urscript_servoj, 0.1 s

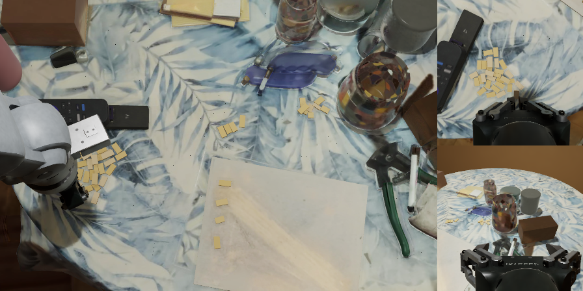R joints -121 72 70 136 20 -31 -37, 306 -330 186, 80 23 -56, 28 -96 1, 102. L joints 130 65 -37 -110 -99 20 3, 347 263 40, 0 0 -100, -89 -46 0, 8. Camera 136 31 1041, 29 0 -96, 1 -100 0
servoj([-2.1054, 1.2586, 1.2304, 2.3723, 0.3568, -0.5464, -0.6414]) # right
rq_move(0) # right
servoj([2.2633, 1.1265, -0.6383, -1.9277, -1.7316, 0.3435, 0.0608]) # left
rq_move(234) # left

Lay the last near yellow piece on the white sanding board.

servoj([2.2591, 1.1547, -0.6862, -1.9786, -1.7990, 0.3685, -0.0010]) # left
rq_move(255) # left
